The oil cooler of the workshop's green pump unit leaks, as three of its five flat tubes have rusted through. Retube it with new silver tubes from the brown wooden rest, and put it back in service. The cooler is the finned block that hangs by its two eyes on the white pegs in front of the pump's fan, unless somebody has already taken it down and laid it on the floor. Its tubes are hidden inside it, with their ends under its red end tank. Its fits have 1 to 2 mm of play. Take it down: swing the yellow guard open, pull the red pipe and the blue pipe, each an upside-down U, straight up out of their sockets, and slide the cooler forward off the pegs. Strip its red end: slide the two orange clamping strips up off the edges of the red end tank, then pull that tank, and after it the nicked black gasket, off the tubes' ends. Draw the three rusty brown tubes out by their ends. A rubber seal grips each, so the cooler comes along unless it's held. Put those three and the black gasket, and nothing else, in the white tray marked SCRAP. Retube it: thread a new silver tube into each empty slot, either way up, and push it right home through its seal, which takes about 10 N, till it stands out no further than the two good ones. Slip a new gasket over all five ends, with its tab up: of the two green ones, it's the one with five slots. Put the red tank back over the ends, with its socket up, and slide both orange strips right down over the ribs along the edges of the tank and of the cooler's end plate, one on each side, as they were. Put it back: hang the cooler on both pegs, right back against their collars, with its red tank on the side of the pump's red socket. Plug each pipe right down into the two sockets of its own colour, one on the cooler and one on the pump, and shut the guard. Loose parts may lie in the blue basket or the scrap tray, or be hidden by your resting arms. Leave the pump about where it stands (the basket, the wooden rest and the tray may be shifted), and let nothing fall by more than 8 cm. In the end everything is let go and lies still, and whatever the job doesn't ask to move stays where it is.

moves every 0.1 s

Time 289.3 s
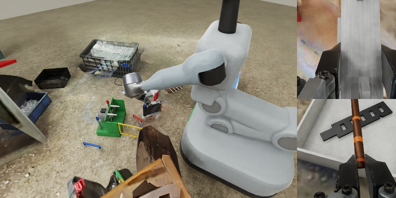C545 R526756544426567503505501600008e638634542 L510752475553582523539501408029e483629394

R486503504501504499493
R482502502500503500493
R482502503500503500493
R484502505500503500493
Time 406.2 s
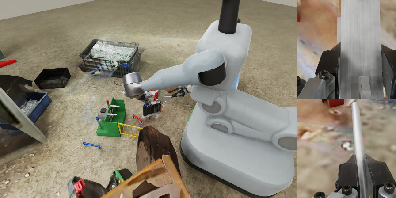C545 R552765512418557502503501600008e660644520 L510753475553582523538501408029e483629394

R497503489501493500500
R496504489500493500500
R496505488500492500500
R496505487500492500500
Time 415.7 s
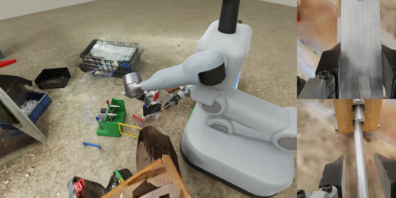C545 R535773485424556468462501592028e644656520 L510753475553582523538501408029e483629394

R509502504
R508502504
R508502504
R507501504
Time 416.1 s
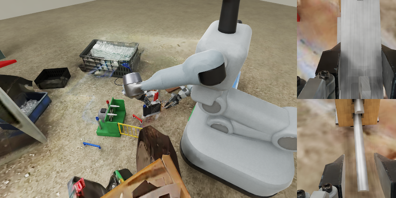C545 R537773486424556468462501592028e645655520 L510753475553582523538501408029e483629394

R507501503
R507501503
R507501503
R506501504
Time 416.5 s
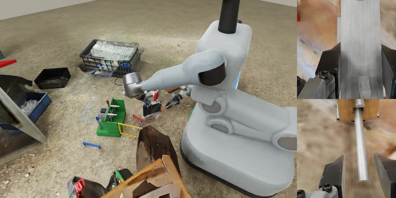C545 R539773486424556468461501592028e646654520 L510753475553582523538501408029e483629394

R507501504500500501500
R507501504
R508503504
R506501504500500500500
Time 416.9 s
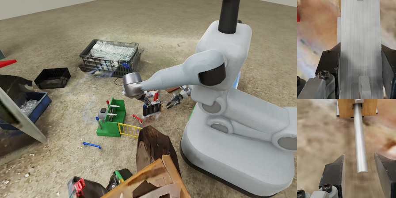C545 R541773487423555467461500592028e646654520 L510753475553582523538501408029e483629394

R505501503
R503501503
R502501502
R502501502
R502501502
R502501502
R501501502
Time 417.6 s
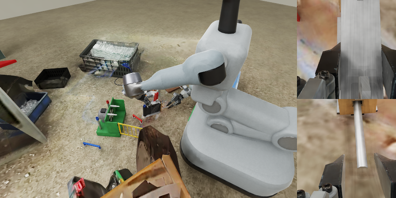C545 R542774488423555467461500592028e647654520 L510753475553582523538501408029e483629394

R501500502
hold
hold
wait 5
R500500500500500500472
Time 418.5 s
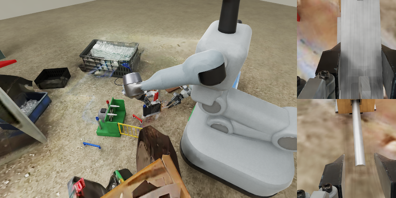C545 R542774488423555468461500592023e647654520 L510753475553582523538501408029e483629394

R500500500500500500472
R500500500500500500483
R500500500500500500493
R500500500500500500493
R500500500500500500493
R500499500
R500498500
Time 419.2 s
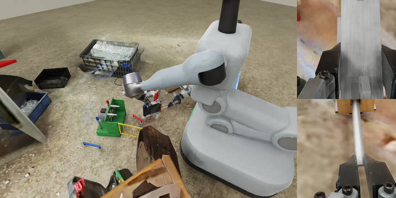C545 R542773488423555468461500592008e647654521 L510753475553582523538501408029e483629394

R500496500500500498493
R499496500
R492496497
R487498495
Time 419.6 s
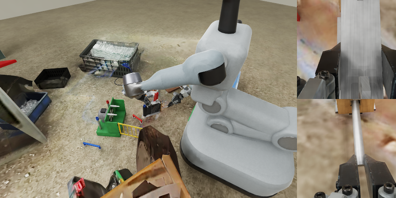C545 R541773488425557468461501592008e647653521 L510753475553582523538501408029e483629394

R487498495
R487498495
R485499494
R482499493
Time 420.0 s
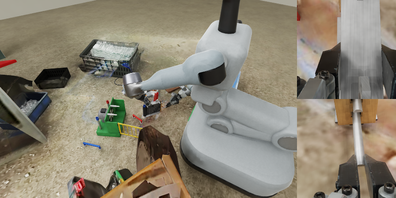C545 R538773487425557468462501592008e645654521 L509753475553582523538501408029e483629394

R483499493
R487499495
R487499495
R485499494
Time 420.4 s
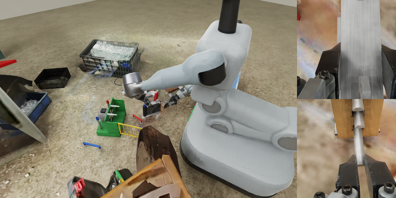C545 R532773484425557468462501592008e643656520 L509753475553582523538501408029e483629394

R486499494
R486499494
R484499494
R485499494 L503500501
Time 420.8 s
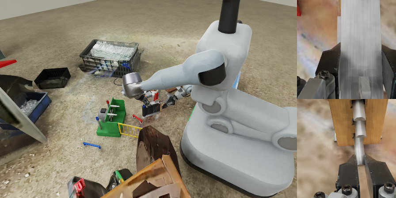C545 R528773483425557468462501592008e641658519 L508753475552582523539501408029e483629394

R487498493 L505500501
R489498494 L505500501
R489498494 L506499501
R488498494 L506499501
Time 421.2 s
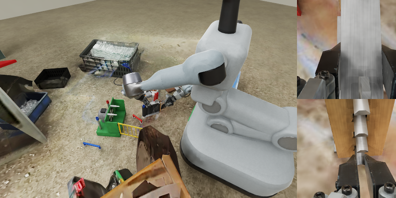C545 R525773482425558468462501592008e639659518 L508753475552582523539501408029e483629394

R491498495 L506500501
R494498496 L506500501
R498498498500500501514 L506499501
R502499499500500501513 L506499501
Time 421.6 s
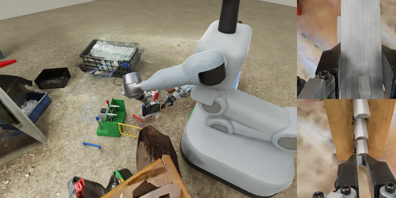C545 R525773482425557468462501592009e639660518 L508753475552583523539501408029e483629394

R505498501500500501511 L506500501
R509498503e503494507 L506500501
R509497504e503493508 L506499501
R507497501 L506499501
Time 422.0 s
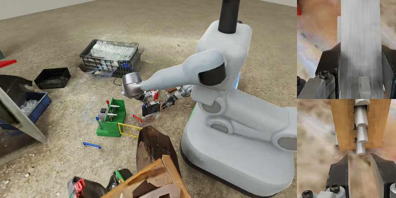C545 R528772483424557468462501592020e640658520 L508753475552583523539501408029e483629394

R505496501 L506500501
R506497501 L506500501
R505498501 L506499501
R504498501 L506499501
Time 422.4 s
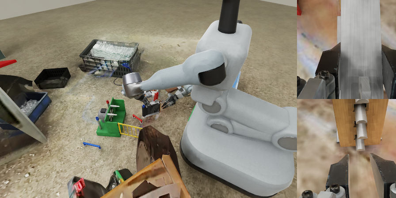C545 R530771483424557468462501592020e642656521 L508753475552583523539501408029e483629394

R504498502 L506500501
R504499502 L506500501
R504498502 L506499501
R504498502 L506499501
